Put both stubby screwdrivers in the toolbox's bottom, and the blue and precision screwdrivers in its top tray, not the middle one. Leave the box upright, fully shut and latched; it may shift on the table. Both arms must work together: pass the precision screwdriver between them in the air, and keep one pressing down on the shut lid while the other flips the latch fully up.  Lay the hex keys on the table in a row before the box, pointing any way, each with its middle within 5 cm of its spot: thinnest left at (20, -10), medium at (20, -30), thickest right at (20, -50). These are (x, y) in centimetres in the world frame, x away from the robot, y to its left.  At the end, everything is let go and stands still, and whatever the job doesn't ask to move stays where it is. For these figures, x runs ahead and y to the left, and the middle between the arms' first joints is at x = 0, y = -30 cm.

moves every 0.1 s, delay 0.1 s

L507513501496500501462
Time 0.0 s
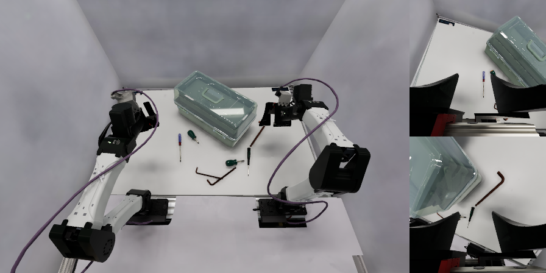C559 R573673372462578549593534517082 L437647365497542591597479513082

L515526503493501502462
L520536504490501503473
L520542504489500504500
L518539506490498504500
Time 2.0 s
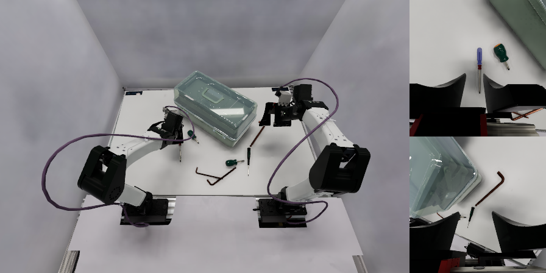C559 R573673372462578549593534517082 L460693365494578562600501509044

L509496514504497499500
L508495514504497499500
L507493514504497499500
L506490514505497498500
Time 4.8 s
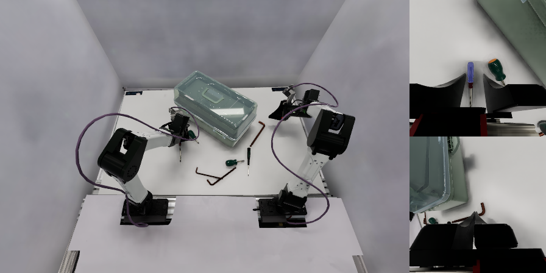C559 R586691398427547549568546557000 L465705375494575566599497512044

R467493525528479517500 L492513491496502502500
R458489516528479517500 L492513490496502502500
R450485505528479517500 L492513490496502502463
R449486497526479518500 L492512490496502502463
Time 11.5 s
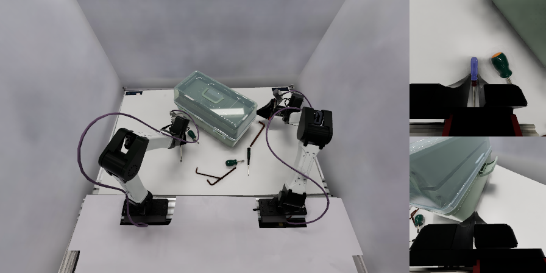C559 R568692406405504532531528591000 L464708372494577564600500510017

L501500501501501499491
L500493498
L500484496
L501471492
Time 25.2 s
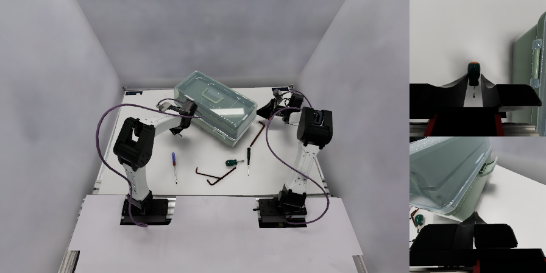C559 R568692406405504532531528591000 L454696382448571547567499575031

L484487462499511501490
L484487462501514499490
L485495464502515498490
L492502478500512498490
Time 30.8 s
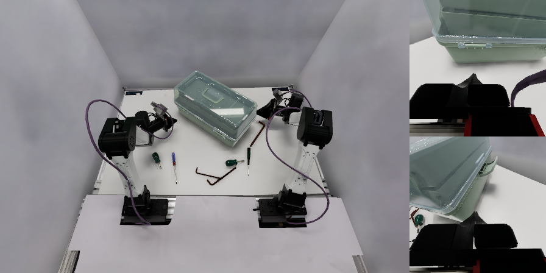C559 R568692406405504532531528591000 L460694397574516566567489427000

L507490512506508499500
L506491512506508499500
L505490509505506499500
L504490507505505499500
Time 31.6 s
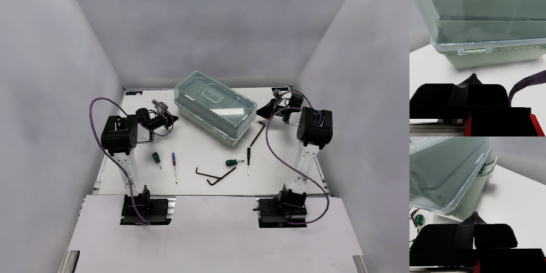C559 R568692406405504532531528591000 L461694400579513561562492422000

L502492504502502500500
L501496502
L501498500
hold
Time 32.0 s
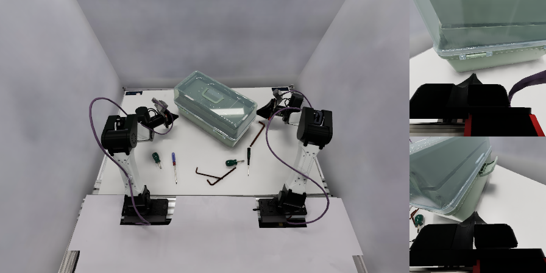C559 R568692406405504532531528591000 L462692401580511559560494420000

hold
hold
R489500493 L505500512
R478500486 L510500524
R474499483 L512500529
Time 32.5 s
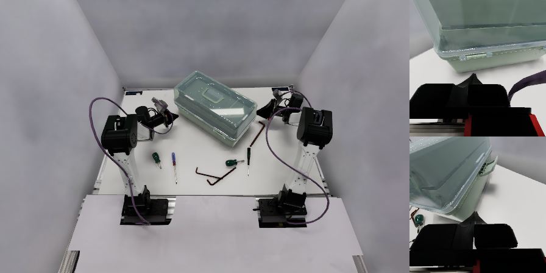C559 R568693405405504532531528591000 L462691402580511559560494420000

R473493487503500500500 L512506525
R482486487506501499500 L516510526496499499500
R490486481507502499500 L518510533496499499500
R491487476504499500500 L516508532496498499500
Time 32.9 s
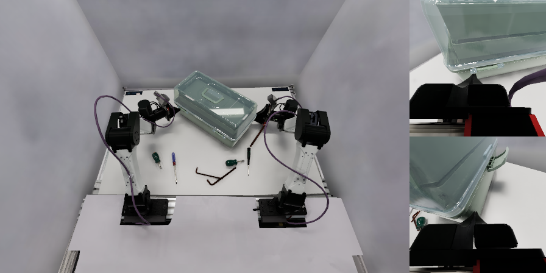C559 R561696399406505533533531589000 L464689412580509559560497420000

R488489471503498501500 L519504534496498499500
R487491469502497501500 L524501536497499499500
R487493472502497501500 L523501531497499499500
R484493471502496500500 L528501531497499499500
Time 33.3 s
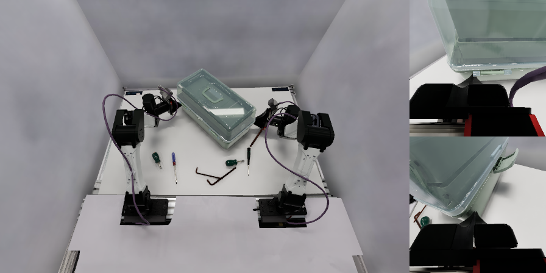C559 R559695391406504535535530589000 L466691424580510560560496420000

R481493471503496500500 L531501529496499499500
R481494473502496500500 L529501526497499498500
R478495471502495500500 L535500526497500498500
R477495472502496501500 L539499526497500498500
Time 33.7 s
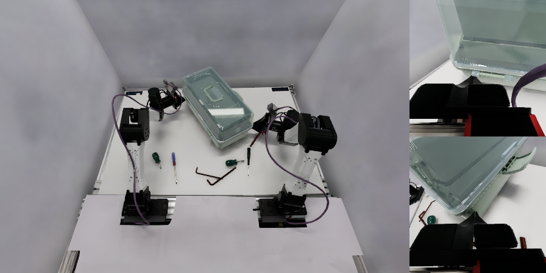C559 R556694383406504535535529589000 L471691433579510560561496421000

R479496476501496501500 L536499521497500498500
R476496475502496501500 L541498521
R474495476502497500500 L545498520498500498500
R478494479502498500500 L540499517498501498500
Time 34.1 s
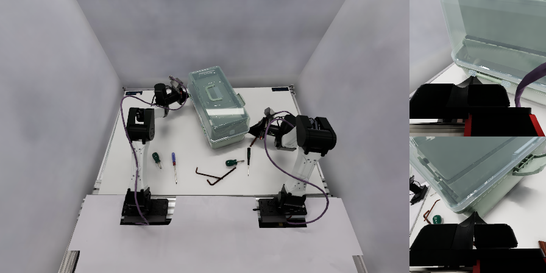C559 R552694377406504534533530589000 L477691441579511561561496421000

R475493479502498500500 L546498515498501498500
R474494482503499500500 L549496514498501498500
R477495485 L545496511498501498500
R483495491 L537495504498502498500
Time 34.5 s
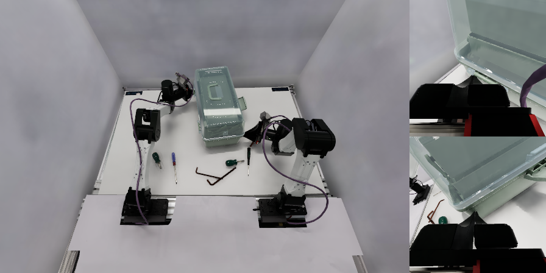C559 R545694369405504532532530590000 L486692449578511561562496422000

R491494498 L527495497498502498500
R496494502 L520494496499502498500
R497495502 L519494496500502498500
R507494501501505499500 L507488490499498498530
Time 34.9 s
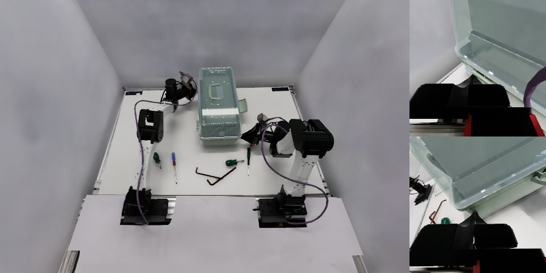C559 R543694368405504531531530590000 L489692450578512561562495422000

R517494501499509497500 L494482484498494498530
R521495500498511496500 L489479482498493499526
R524497504496513495535 L485455482502490499500
R526502507494516494535 L480433487506486500500
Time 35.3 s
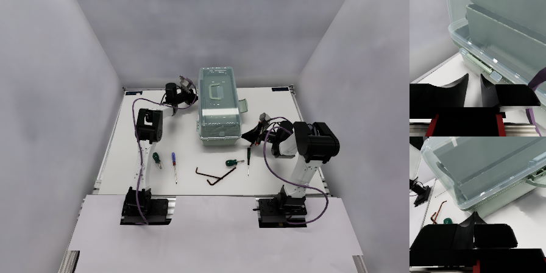C559 R544691367407505535535530589000 L488699445576519562564489424030

R526506507491517493529 L475428485506483500500
R520507505493514495500 L480440491506485500500
R519505508492514494500 L482447490503485500500
R518505511491515494500 L484451487501484500500
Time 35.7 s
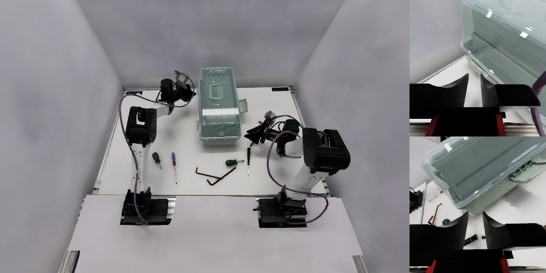C559 R550688368412511547548530582035 L483684440568519570573491432030

R519502514491517493500 L483455479497482501500
R517500513494514494500 L487462482498486500500
R516497517494514494500 L491459480497486501500
R514495521494515494500 L492462478496485501500
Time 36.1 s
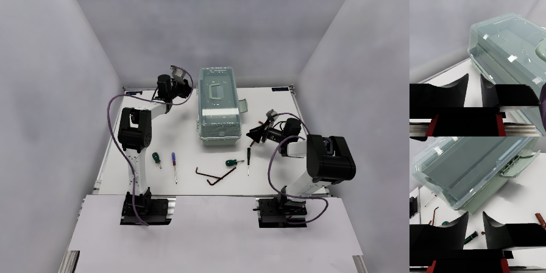C559 R554688370420519557560534573035 L479670436558519579581493442030

R514489526494517493500 L491466472492483502500
R511489522496514494500 L493472476494486501500
R509488521495514494500 L496470475494485501500
R509490520493515495500 L497473473493484501500
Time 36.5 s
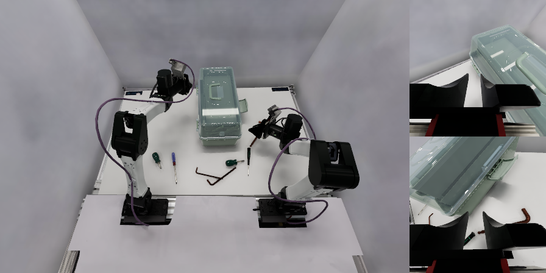C559 R557685375429526565570533564035 L479660431550522584586493450030

R509487523492517494500 L499474469490482502500
R508487520495513495500 L499480474492485502500
R509486520495514495500 L504478474493485502500
R511487520493515495500 L508476476493483502500
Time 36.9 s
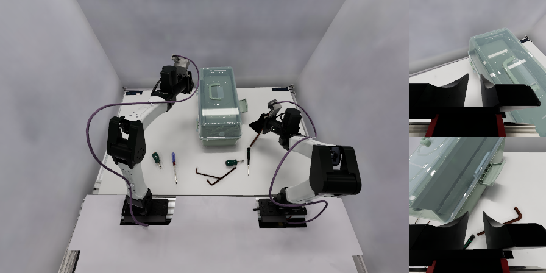C559 R558681379439533572579532552035 L482652423540529587592493460030

R511484522492517495500 L514471473493482502500
R509484519495514496500 L511470477496485501500
R508484519495515496500 L513472477497485501500
R508486520494515495500 L513478480496483502500
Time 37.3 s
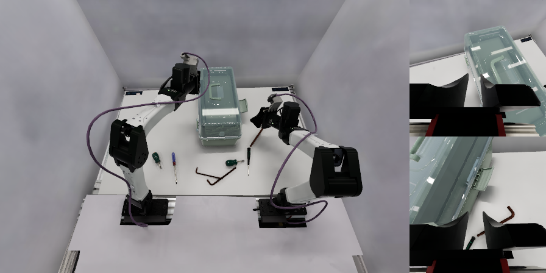C559 R560678384449540576586531541035 L490649417531536588595494469030

R507482525494517494500 L519482480494481503500
R507483522496514495500 L516487484496484503500
R507489523495515495500 L520503484493484504500
R507497521492515495500 L515519486490483506500
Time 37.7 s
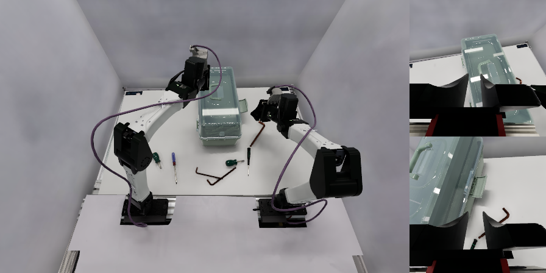C559 R560671389461545581592528528035 L500638410522537590597494478030

R504497524492515495500 L515520489489482506500
R503496523494514496500 L513516488491484506500
R505499517495512497500 L506512488493487505500
R506500516495511497500 L495509492495489504500
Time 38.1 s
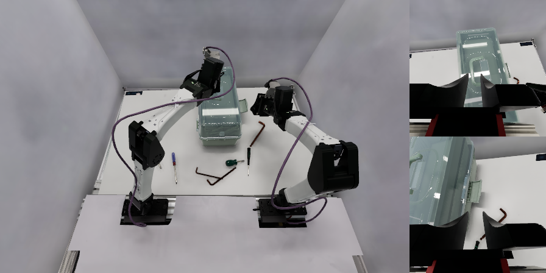C559 R560669394471551581595525518035 L508640408513544589599496488030

R505499518495511497500 L488509497497491504500
R503496520496510497500 L488508500498493503500
R502496519497509497500 L490507501499494502500
R503497516497509497500 L491506502500495502500
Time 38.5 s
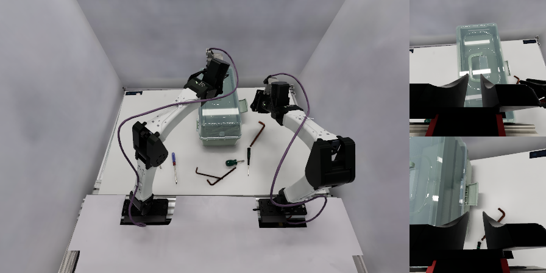C559 R561668397479555581597524509035 L510641405508547588600498492030

R504499515497508497500 L492505502500495502500
R503498516498508497500 L493505502500495502500
R503498516498508497500 L495506502499497501500
R502499513499506498500 L497505501
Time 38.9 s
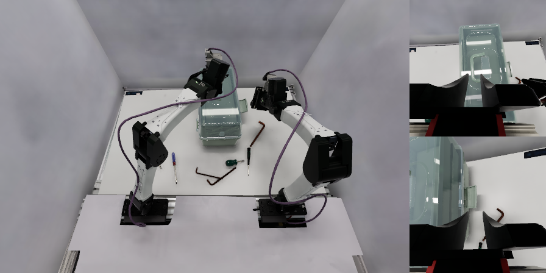C559 R561667400486558580598521502035 L508641405505547588600499495030

R502500511499505499500 L499503501
R503501508500503499500
R502500508
R501499509
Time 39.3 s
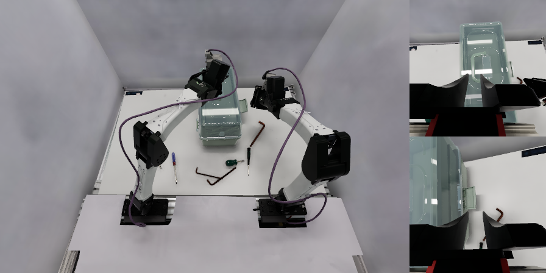C559 R561667401488559580598520499035 L508643405504548588600500496030

R501499509
R501499508
R500499506
R500498503
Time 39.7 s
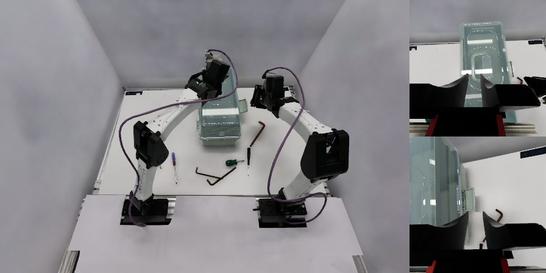C559 R561668403490559580598519498035 L507643405503548588600500496030

R499497502
R499498501
R499498501
hold
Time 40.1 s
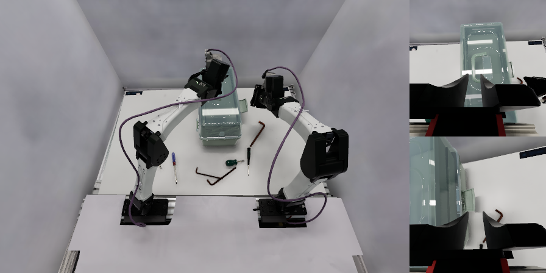C559 R561668403491559580598519497035 L507643406503548588600499497030

hold
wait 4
R496512508500499500500 L499511503500498500500
R492524515500497500500 L497521507500497500500
R491531517500496500500 L496526509500496500500
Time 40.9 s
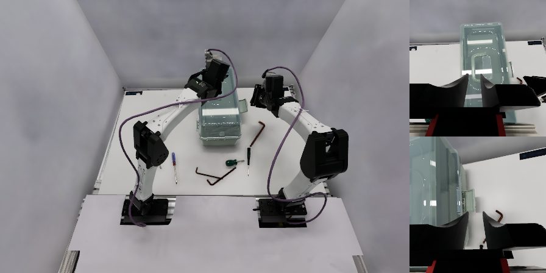C559 R561667403490559580598519498035 L507642406504548588600499496030

R489537517499495500500 L495533511500495500500
R489535517500495500500 L495532513501494500500
R489529514501495500500 L497527512502495499500
R489527511501495500500 L498523511503495499500
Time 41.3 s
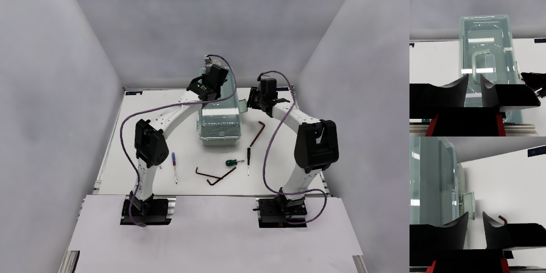C559 R559677409489559580598520498035 L506650407501550587600500498030

R492519506501496500500 L498517508503496499500
R494513504501497500500 L497511507503497499500
R496510500 L497507506503497499500
R497511497499497499500 L497505505503497499500
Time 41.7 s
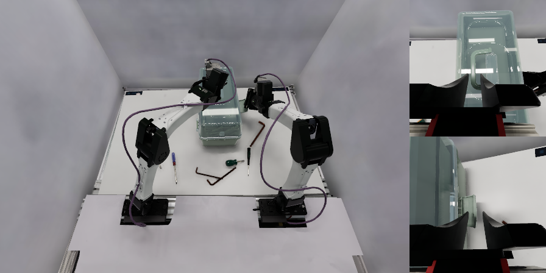C559 R557682413488558581598520500035 L507655409500549587600500500030

R498511496498497499500 L497505503502497500500
R499511495498497499500 L497506502
R499512494497497499500 L496506502
R499512494497498499500 L496506502
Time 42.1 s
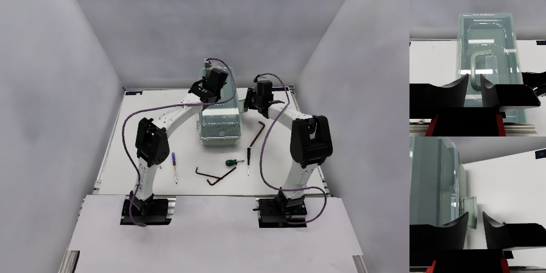C559 R557682414487556582598521501035 L507655410500548588600499500030

R500512494497498499465 L497506501501498500470
R500511494497498498465 L498504501501498500470
R500509495498499499478 L499502500500499500481
R498508495498498500493 L500502499500500500487
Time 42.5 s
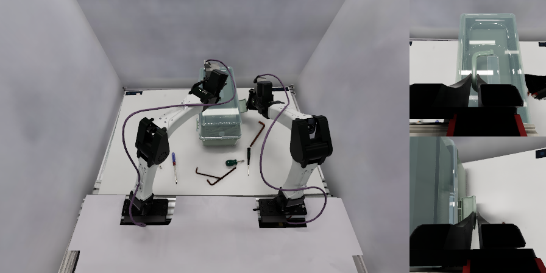C559 R557683414487557581598520501008 L506656411498547588600499502013

R498508495498498500493 L500502499499500500487
R498507495497499499493 L500502499499500500487
R498507495497499499493 L494497498499501498490
R498507495497499499493 L489493498499501495490
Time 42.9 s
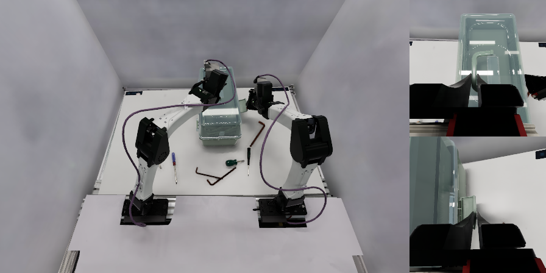C559 R557683414487556582598520502008 L506656411498547588600499503014

R498507495497499499493 L477485497500501490490
R498507495497499499493 L466478496499501486490
R499507495497499499493 L454474496499501483490
R499507495497499499493 L446473495498501483490
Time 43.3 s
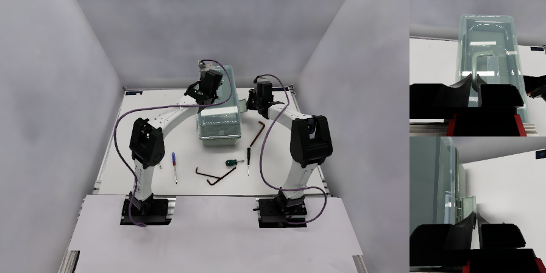C559 R557683414487556582598520502008 L503655411504545589599488502014

R500506496497499499493 L442476495499501484490
R503506497497500499493 L440478495500501486490
R505505497497501499493 L439485495500500486490
R506505498 L440491495500500487490
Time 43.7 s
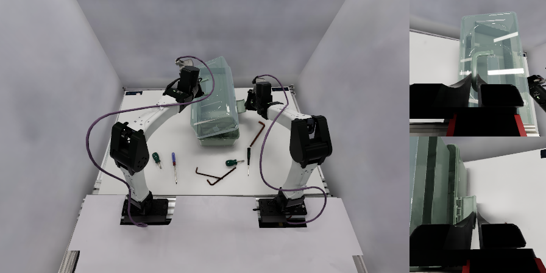C559 R555683413485556581598521504008 L491650410513545589595469501014

R506505498 L442499495500500487490
R505505498 L446504496500501488490
R505504498 L460506496499501492490
R504503499 L468509496499501494490
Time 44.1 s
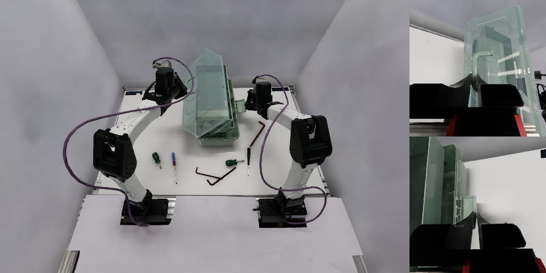C559 R555683413485556581598521504008 L475648410520540589588452501014

R504503499 L475510496499501495490
R503503499 L476511496499501495490
R502503499 L477511496499501496490
R502503499 L481510496498501498490
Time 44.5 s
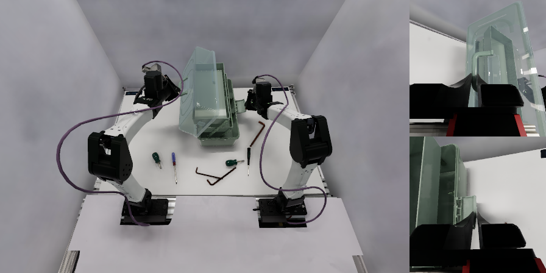C559 R555683413485557581598521504008 L466651410524537589582443501014

R502503499 L486509496498501499490
R502503498 L488508497498501499490
R502503499 L489509496
R502503498 L489509496498501499490
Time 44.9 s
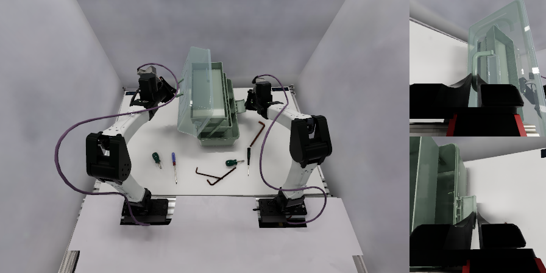C559 R555683413485557581598521504008 L462652410526536589580440501014

R501502498 L489509496499501499490
R501502498 L491508496
R501503498 L494506496
R501502498 L497504497
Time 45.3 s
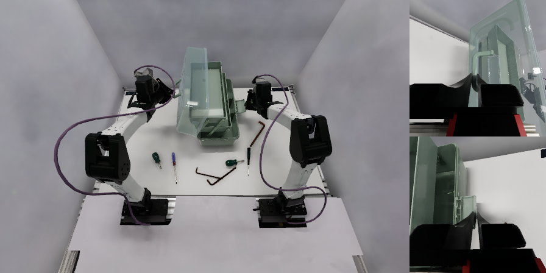C559 R555683413485557581598521504008 L459654410527535590578437501014

R501502499 L499503497498501502490
R501502499 L499503497498501502490
R501502498 L499503497498501502490
R501502498 L499503497498501502490
R501502499 L499503497498501502490
R501502499 L499503497498501502490
R501502499 L499503497
R501502499 L500503497
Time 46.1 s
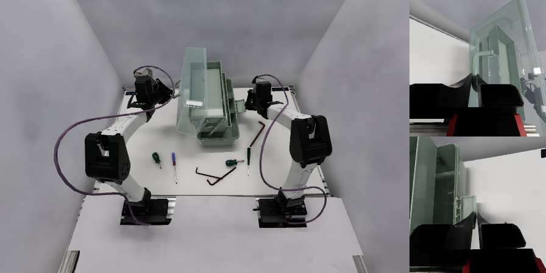C559 R555683413485557581598521504008 L458654410527535590578437501014

R501502499 L501502497
R501502499 L502502497
R501502499 L502502497
R501502499 L503502497
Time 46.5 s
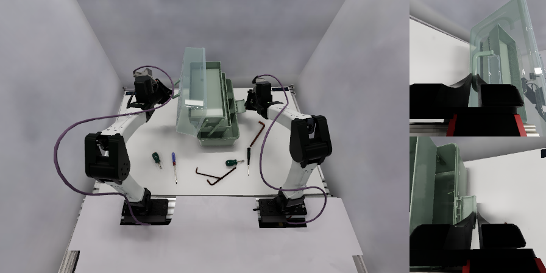C559 R555683413485557581598521504008 L458654410526536590579438501014

R501502499 L503502497
R501502499 L503502498498501500527
R501502499 L503501498499501500527
R501502499 L502499499500501499525
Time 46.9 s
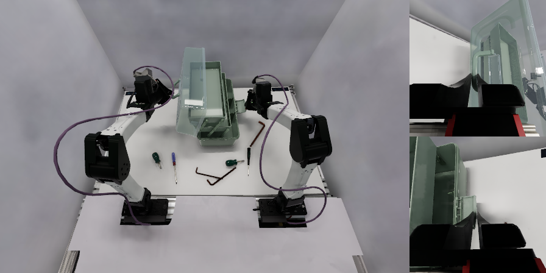C559 R555684413485557581598521504008 L457655409526536589579439502015

R501502499 L502489505505500499500
L502485507507500498500
L503485507507500498500
R501502499 L501485507507500498500
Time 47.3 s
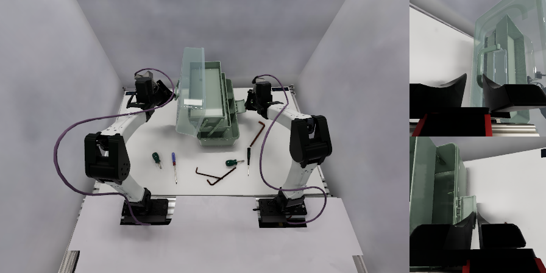C559 R555684413485557581598521504008 L457659407526543587580440506040

L497480505507500498500
L493476502506500499500
L489471498505500499500
L483465494505500499500
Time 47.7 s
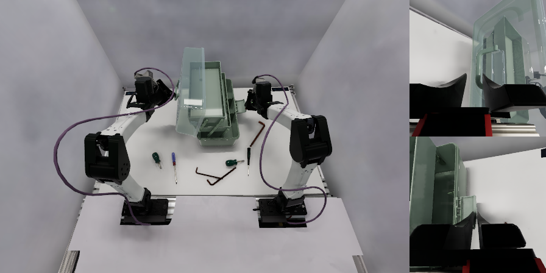C559 R555684413485557581598521504008 L457657407526541587579439505040

L476452490505500504520
L473441488506500509520
L479430487506501516514
L485425485505501520500
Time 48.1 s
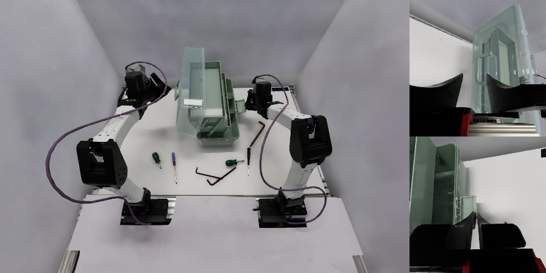C559 R555684413485557581598521504008 L451645406524538589581442503059

L497427486503500524500
L507434486501498526500
L524446487500498527500
L535461491498497527500
